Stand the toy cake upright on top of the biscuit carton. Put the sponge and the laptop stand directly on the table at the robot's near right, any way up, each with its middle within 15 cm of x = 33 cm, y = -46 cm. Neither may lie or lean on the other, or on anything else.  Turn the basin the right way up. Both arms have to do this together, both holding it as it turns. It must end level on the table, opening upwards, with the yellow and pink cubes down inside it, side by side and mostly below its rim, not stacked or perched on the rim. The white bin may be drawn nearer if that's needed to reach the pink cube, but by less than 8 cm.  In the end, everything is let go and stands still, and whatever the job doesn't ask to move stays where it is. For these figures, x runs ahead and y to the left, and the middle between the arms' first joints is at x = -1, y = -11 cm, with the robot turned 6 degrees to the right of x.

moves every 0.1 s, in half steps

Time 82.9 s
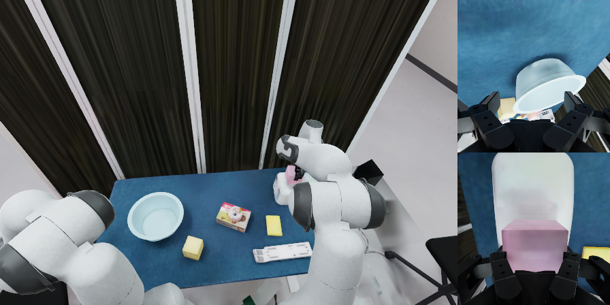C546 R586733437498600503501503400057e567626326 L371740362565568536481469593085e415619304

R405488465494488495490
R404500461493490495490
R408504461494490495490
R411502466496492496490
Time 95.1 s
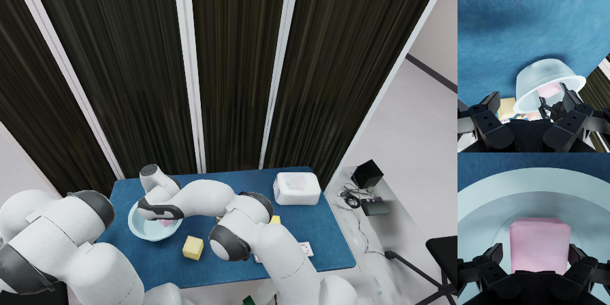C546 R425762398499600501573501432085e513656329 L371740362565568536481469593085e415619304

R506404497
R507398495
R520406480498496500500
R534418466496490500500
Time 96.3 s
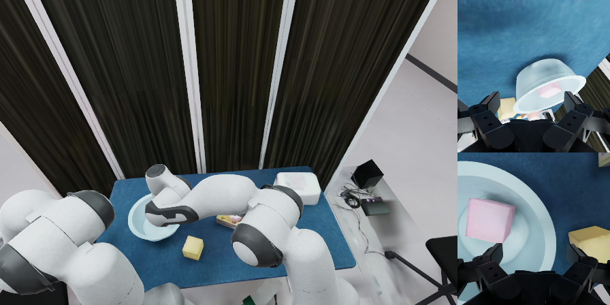C546 R442746379502600499587498451085e528632317 L371740362565568536481469593085e415619304

R586496421501476506500
R583496423501478506500
R583500425501478506500
R579504427501480506500
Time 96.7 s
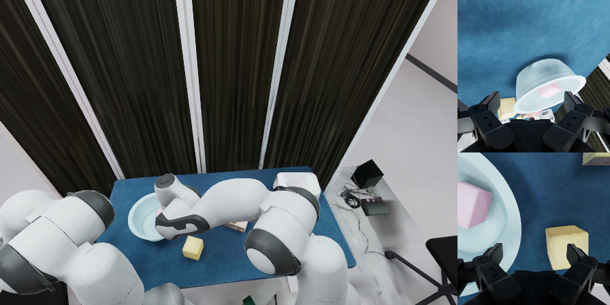C546 R452747369502600499593497463085e534624311 L371740362565568536481469593085e415619304

R559502444501486506500
R550508453501490506500
R543510461501492508500
R536514466501494508500
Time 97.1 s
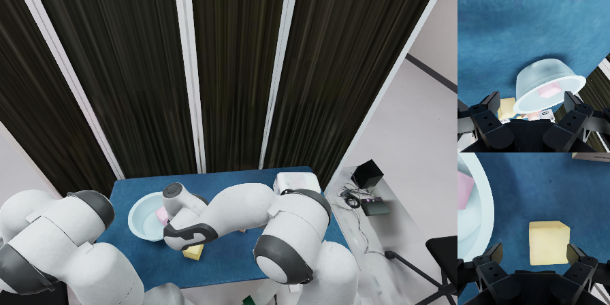C546 R459749362503600499595497470085e538621307 L371740362565568536481469593085e415619304

R531512471501496508500
R525512479501498506500
R518512486501500506500
R513510489501500506500
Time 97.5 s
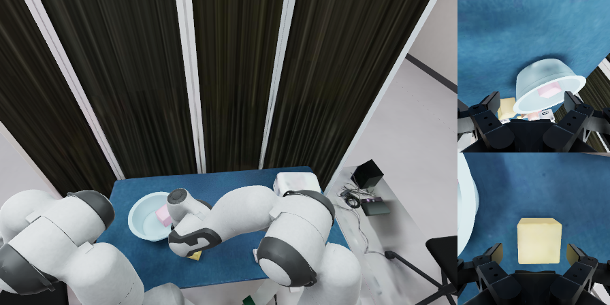C546 R463752359503600499596497473085e539620306 L371740362565568536481469593085e415619304

R509510493501502508500
R509512495501502506500
R509512495501502506500
R506512497501502506500
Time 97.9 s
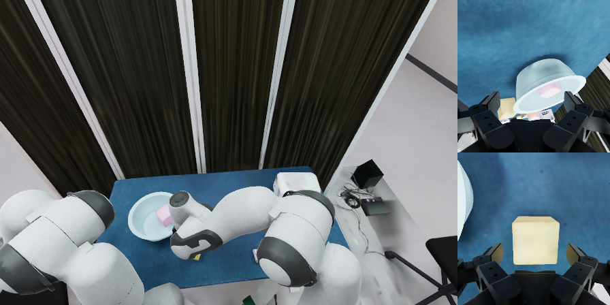C546 R464754358502600499596497473085e539620306 L371740362565568536481469593085e415619304

R504508500501502506500
R502504502501502506500
R500502504501502506500
R499500506501502506500
R500500504501502506500
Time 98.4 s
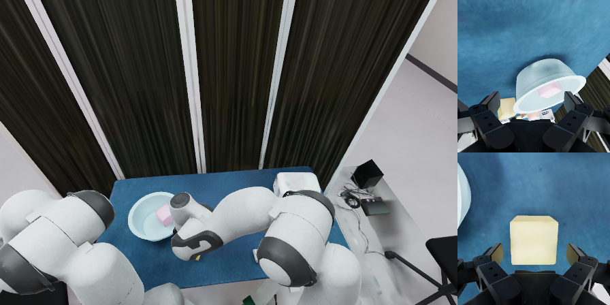C546 R464755357502600499596498474085e539620306 L371740362565568536481469593085e415619304

R500500504501502506500
hold
hold
hold
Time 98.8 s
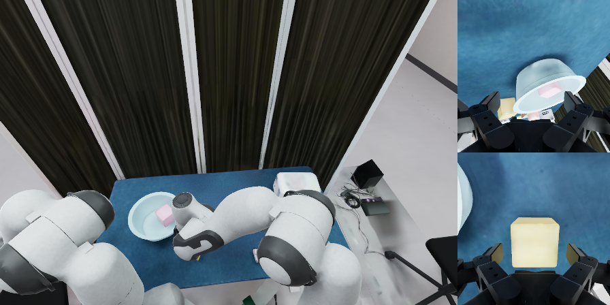C546 R464756358500600500596500473085e539620306 L371740362565568536481469593085e415619304

R498496498
R500496498
R500496498
hold
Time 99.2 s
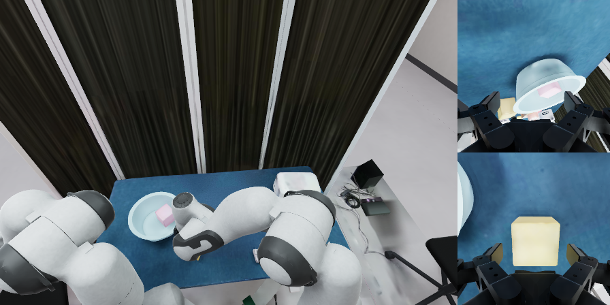C546 R464755358499600499596500473085e539620306 L371740362565568536481469593085e415619304

hold
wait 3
R498512500
R496524500
R496534500
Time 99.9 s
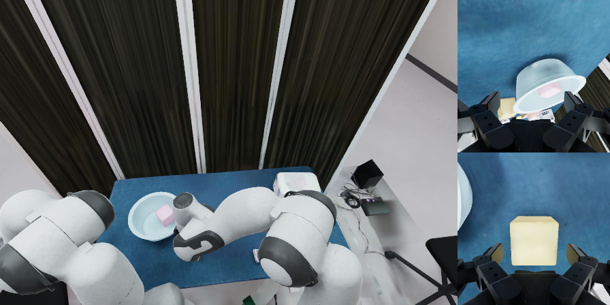C546 R465756357499600499596500473085e539620306 L371740362565568536481469593085e415619304

R494544499
R494552501
R494556503
R495554506
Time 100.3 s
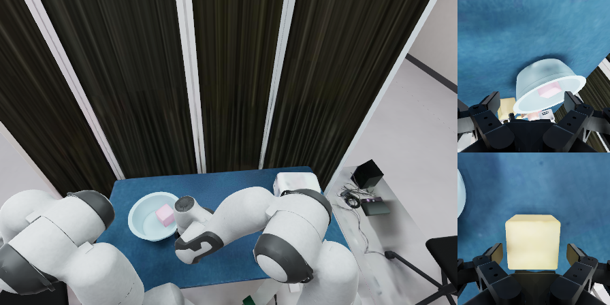C546 R465760356499600498596501473085e538621307 L371740362565568536481469593085e415619304

R495550507
R497538510
R497528512
R495518511
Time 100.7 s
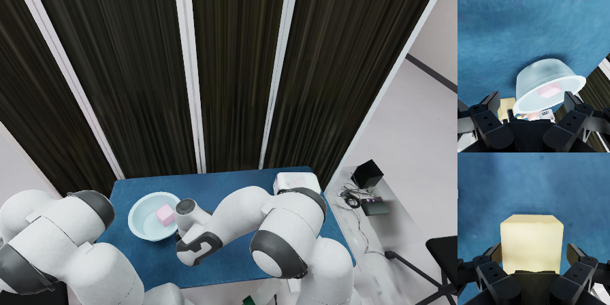C546 R465764355499600498596501474085e536623310 L371740362565568536481469593085e415619304

R495514511
R495512511
R495512511
R495512509504502498460
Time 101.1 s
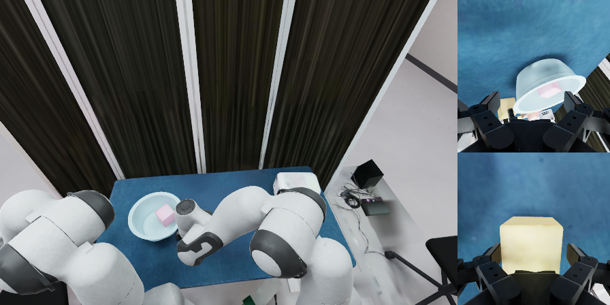C546 R465765356499600499596501474085e536623310 L371740362565568536482469593085e415619304

R493512507502502498460
R491508505500502498460
R494504503500500500460
R496502502500500500460
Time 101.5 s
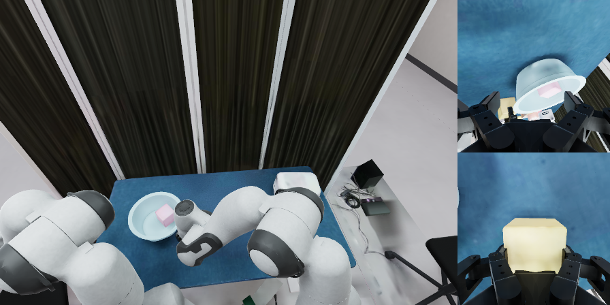C546 R464766357499600500596501473059e535624310 L371740362565568536482469593085e415619304

R498504500500500500460
R500502500500500500460
R500502500500500500460
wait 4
R500476500
R498452500500502500490
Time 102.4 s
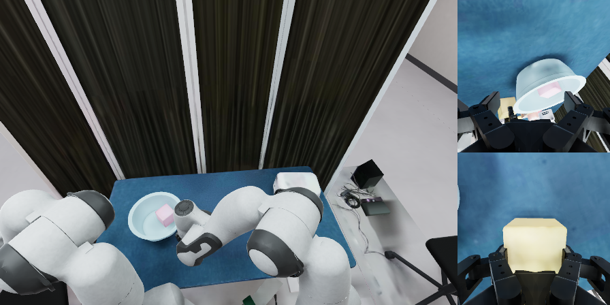C546 R464766357499600500596501473059e535624311 L371740362565568536482469593085e415619304

R496424502498506500490
R494400499498510498490
R494382497498514498490
R495372493498514498490
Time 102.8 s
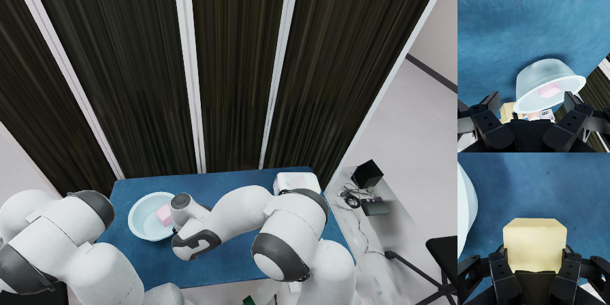C546 R461756360499600501595502469059e537621307 L371740362565568536482469593085e415619304

R489376493496516498490
R483384494496518498490
R466402500496520500490
R451416506494520499490
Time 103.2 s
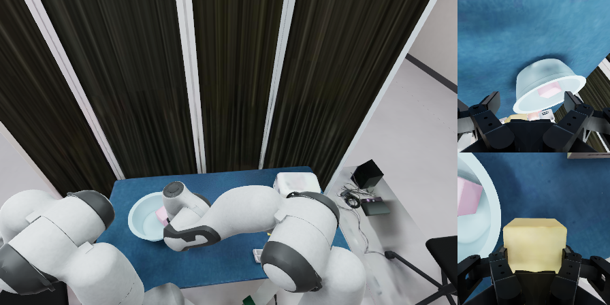C546 R456742363499600503592502461059e540619303 L371740362565568536482469593085e415619304

R438436511494520499490
R428450516492520499490
R419466521492520497490
R415478524492520497490
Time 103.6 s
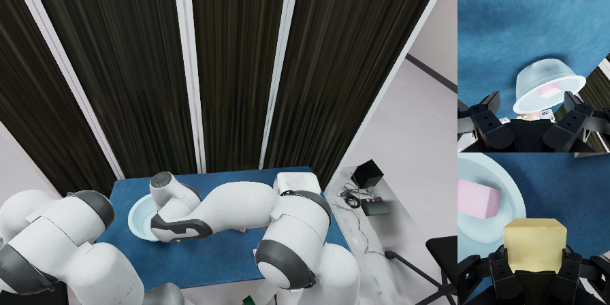C546 R446735367498600502587503451059e537621306 L371740362565568536482469593085e415619304

R414486530494518497490
R414490534494518497490
R415490537494518495490
R415488539496518496490
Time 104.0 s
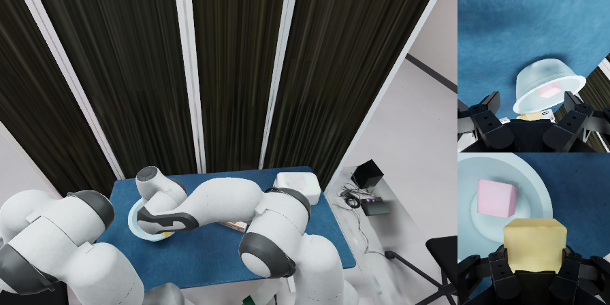C546 R433735372498600501582503443059e529628312 L371740362565568536482469593085e415619304

R413488540496516496490
R415486539496516496490
R436486529496512496490
R443486526496510498490
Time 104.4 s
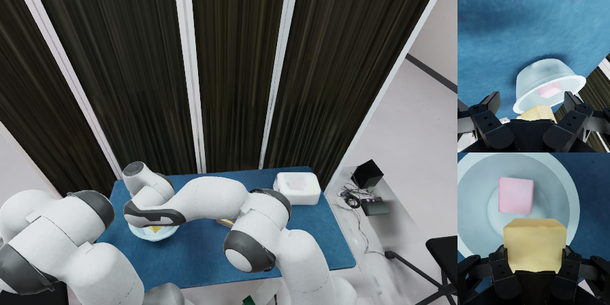C546 R422736377498600501577502437059e521637317 L371740362565568536482469593085e415619304

R451486523496508498490
R457482521496508498490
R462482518498508498490
R475480511498506498490
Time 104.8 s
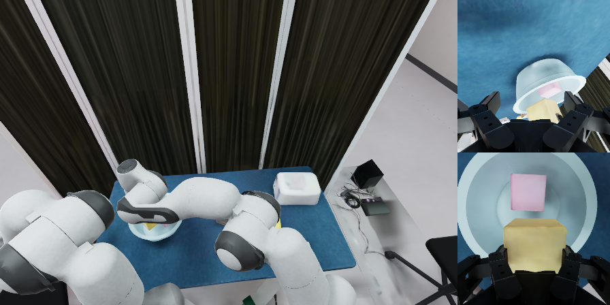C546 R416737380498600501575502434059e516642319 L371740362565568536482469593085e415619304

R481484508
R487486505
R489486505496502496490
R489488505
